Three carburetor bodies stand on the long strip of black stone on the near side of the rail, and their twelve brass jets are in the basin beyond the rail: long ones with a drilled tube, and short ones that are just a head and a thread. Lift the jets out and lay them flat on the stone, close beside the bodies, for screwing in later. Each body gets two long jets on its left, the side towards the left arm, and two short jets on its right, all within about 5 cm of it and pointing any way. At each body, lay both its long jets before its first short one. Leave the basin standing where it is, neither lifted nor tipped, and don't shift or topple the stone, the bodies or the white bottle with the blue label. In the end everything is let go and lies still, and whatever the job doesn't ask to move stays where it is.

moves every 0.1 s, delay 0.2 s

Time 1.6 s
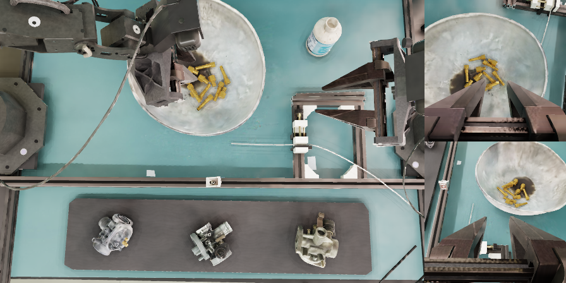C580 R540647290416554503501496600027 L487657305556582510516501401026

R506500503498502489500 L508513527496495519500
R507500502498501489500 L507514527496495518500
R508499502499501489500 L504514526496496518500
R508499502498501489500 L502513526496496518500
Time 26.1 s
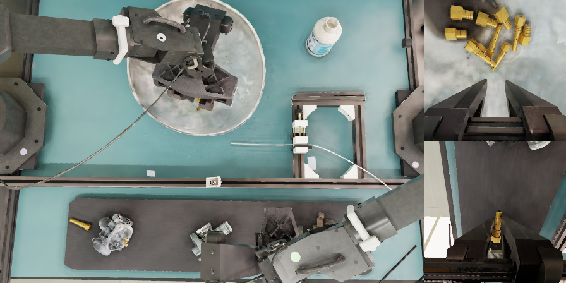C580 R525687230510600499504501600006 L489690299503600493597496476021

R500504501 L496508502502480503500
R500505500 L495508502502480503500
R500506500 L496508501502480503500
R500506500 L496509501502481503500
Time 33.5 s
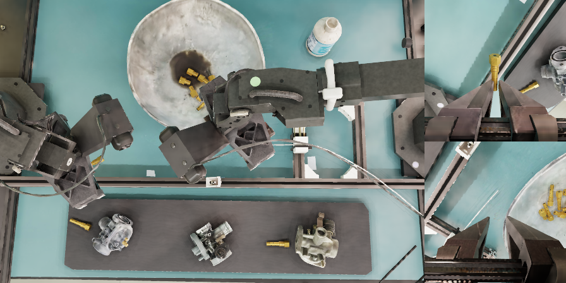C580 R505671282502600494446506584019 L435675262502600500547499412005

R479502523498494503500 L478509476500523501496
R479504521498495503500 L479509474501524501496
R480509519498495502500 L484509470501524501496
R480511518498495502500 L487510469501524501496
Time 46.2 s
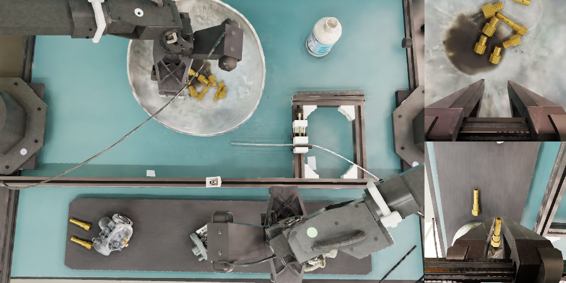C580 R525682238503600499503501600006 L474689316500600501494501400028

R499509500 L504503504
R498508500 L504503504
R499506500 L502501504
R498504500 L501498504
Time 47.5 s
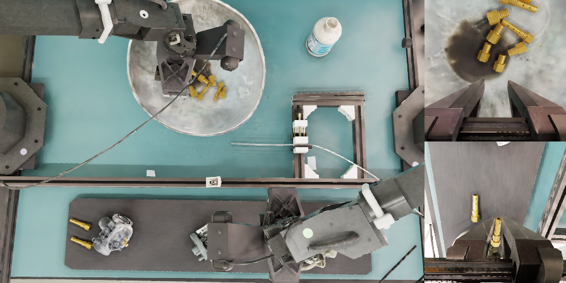C580 R525685238503600499504500600006 L475692317501600501495501400028

L501497500
L501498500
L501498500
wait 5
R500508500 L498508497499494500500
R499515500 L495515496500490500500
R500517501 L493520494499488500500
R501514501 L493518494499491501500
R501512501 L496518495499495502500
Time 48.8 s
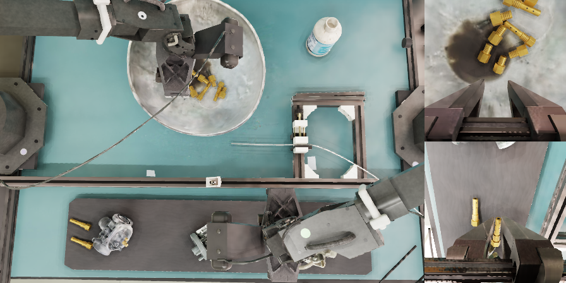C580 R525688238503600499504501600006 L475693316503600502502501400028

R501511501 L498518496499498502500
R501511501 L499518496
R501510501 L499516496
R501508501 L498515496
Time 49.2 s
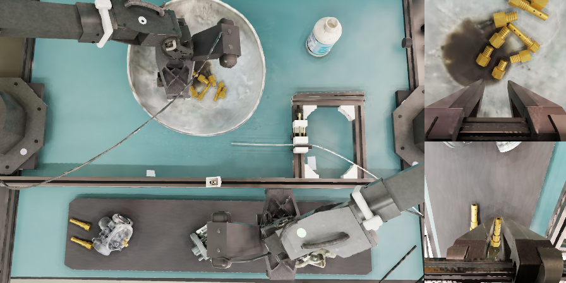C580 R525692238503600499504501600006 L475696316504600502508501400028

R501508501 L498515496
R501508501 L498515496
R501506501 L497513496
R501503501 L497510496
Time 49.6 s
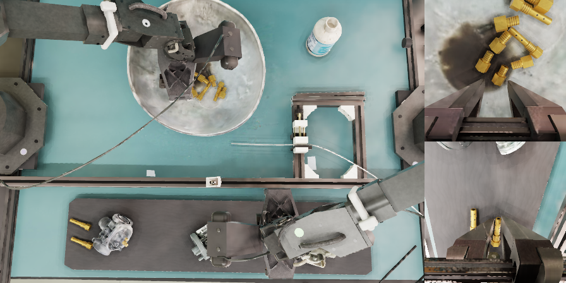C580 R525695238503600499504501600006 L476699316504600502508501400028

R501502501 L496508496
L495508496499500503500
L495508496499500503500
L497506496
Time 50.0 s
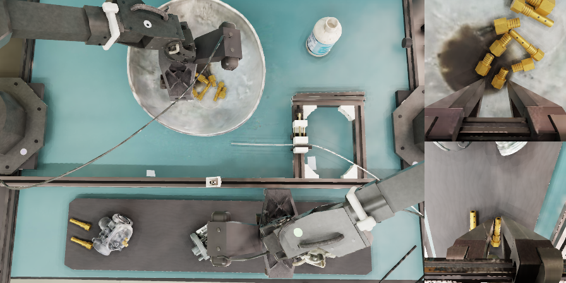C580 R525696238503600499504501600006 L476701316504600502508501400028

L498503497
L498503497
L499503497
L499502498
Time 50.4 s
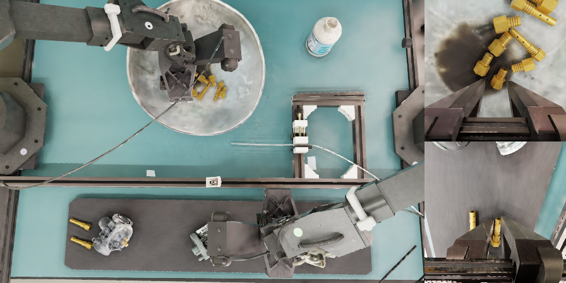C580 R525696238503600499504500600006 L475702316503600501509501400028

L499502499
hold
hold
hold
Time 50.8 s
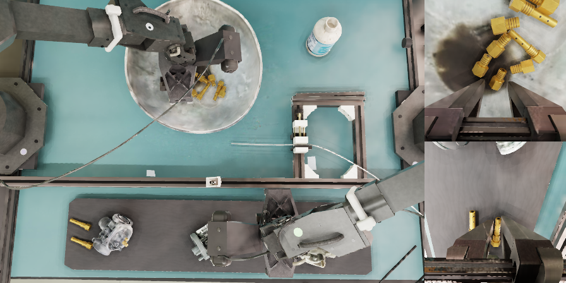C580 R525696238503600500504500600006 L475702316502600501508501400028

L500499500
L500498500
L500498500500500500472
L500498500500500500472
L501498500500500500485
L501498500500500500485
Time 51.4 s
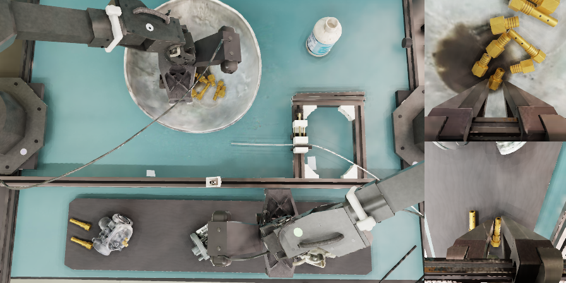C580 R525696238503600500504500600006 L475702315502600501508501400016

L501498500500500499485
L501498501
L501498500
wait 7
R500500500499500500514
R500499500499500501508
R500500501500500500505
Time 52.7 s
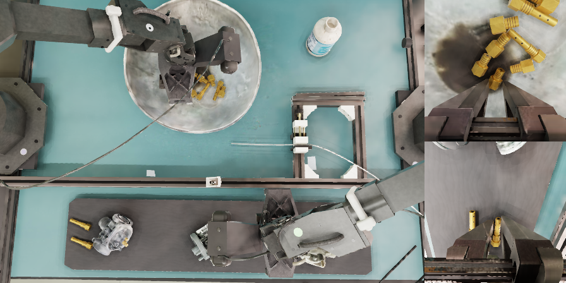C580 R525696238503600499504500600007 L475702315501600501508501400016

hold
hold
hold
R500484501 L500484499
R499468501 L499469497
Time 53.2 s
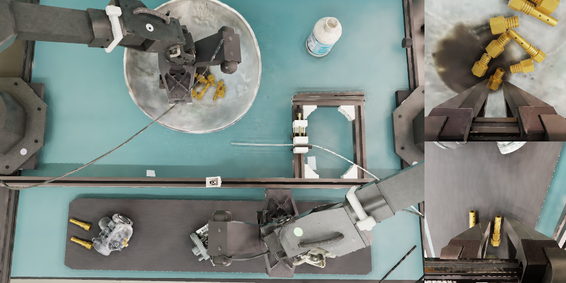C580 R525696238503600499504501600014 L475702315501600501508501400016

R492454514499502502500 L491452488
R485446527499504503500 L485442481501500498490
R484448542499506502515 L479438475
R485451549499507502515 L474441474501501499490
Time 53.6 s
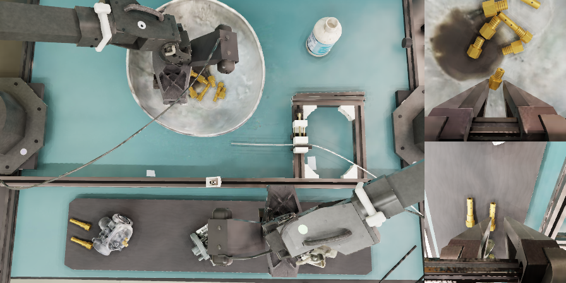C580 R525688241505600500504500600014 L472694312499600500508500400016

R490461544499507502509 L474452477
R495470538499506502500 L475462479501501499490
R498479525499504502500 L482473485
R500486526499504502500 L481484484
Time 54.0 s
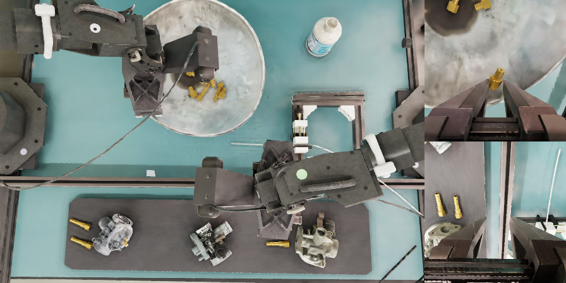C580 R521674257505600499512500599028 L462676302499600500507500400016

R502491531499505502500 L477491480501501499490
R504495539500506501500 L475495475
R504497541500507501500 L475497474
R503498540500507501500 L478500473500502499490
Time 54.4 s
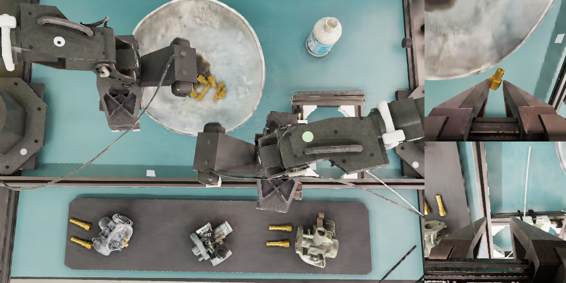C580 R521670267503600498517501598028 L454672294498600500506500400016

R501498539500506501500 L480502471
R496498539500506501500 L486502468
R492498538500507501500 L489503466500501499490
R485499536500507500500 L496503465500502500490
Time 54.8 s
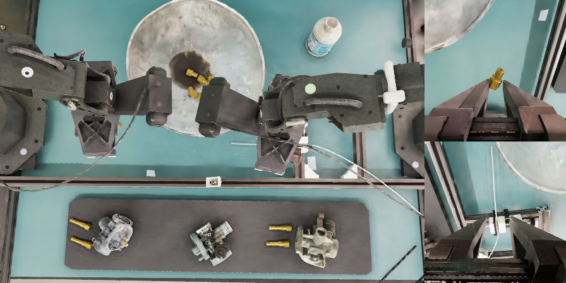C580 R522670282503600498525501597028 L445673283497600500505500400016

R478500534500506500500 L501503464
R473503531500506500500 L509504464
R471505529500506500500 L516503464500502499490
R469509527500506500500 L523502465
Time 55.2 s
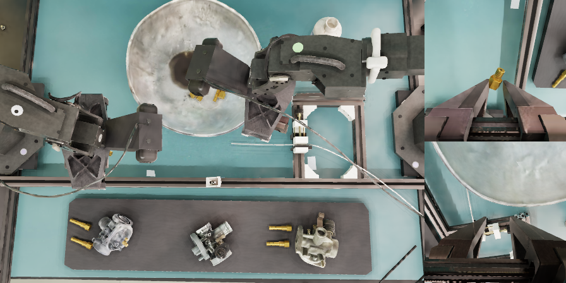C580 R518669293503600498532501595028 L442675272496600500503500400016

R468512524500505501500 L526502466
R468514523500505501500 L529502467500501499490
R468515522500505501500 L530501467
R467514522500505501500 L530501467
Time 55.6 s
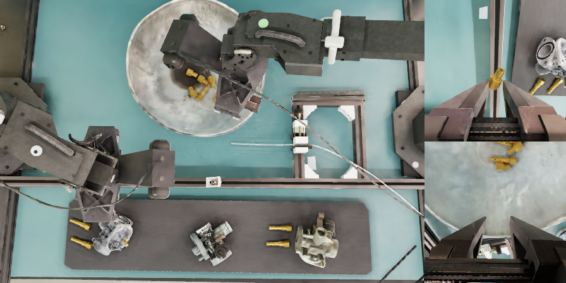C580 R507673304503600498539501592028 L447677258494600501502501400016

R467514521500505500500 L530500467499501498490
R478508514500504501500 L522498479
R481508513500504501500 L519499481
R480508513500504501500 L519499480
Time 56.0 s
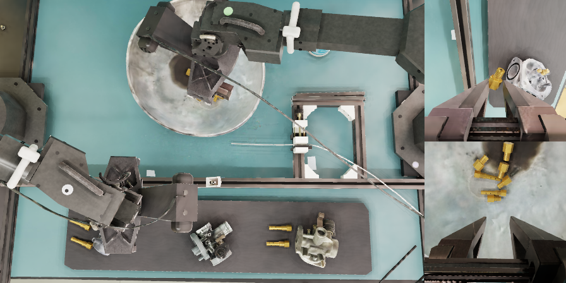C580 R497678310503600497543501590028 L454679248494600501500501400016

R481508514500504501500 L519500479
R487504510 L514497485499501498490
R491505505 L511500492
R494507502 L510503496
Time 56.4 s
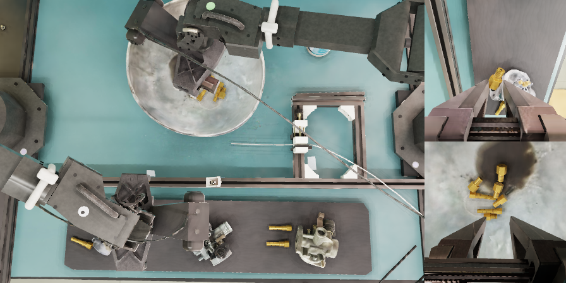C580 R491683315503600497547501588028 L458682241493600501500501400016

R494508502 L509505496
R495507502 L509504497
R495507502 L507503497
R496507502 L507502497
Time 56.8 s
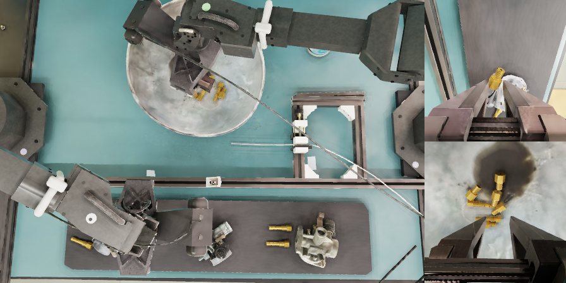C580 R490686316503600497547501588028 L459684239493600501499501400016

R497507502 L507503498
R497506502 L506503498
R498505501 L506501499
R499502501 L505498499
